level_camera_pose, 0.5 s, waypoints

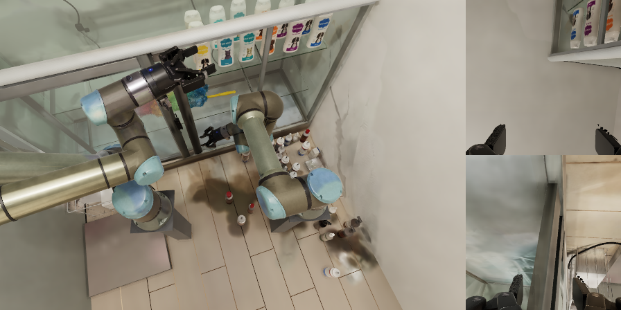R -192 1356 713, -82 57 -6, 16 13 -98, 52. L -71 473 502, 83 0 56, -56 9 83, 87. Camera 1642, 0 91 41, 100 0 0
R452839428418557494516513402052 L482618376583500556444509583087

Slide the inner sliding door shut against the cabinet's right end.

R454842422430571507519527405039 L482618376583500556444509583088
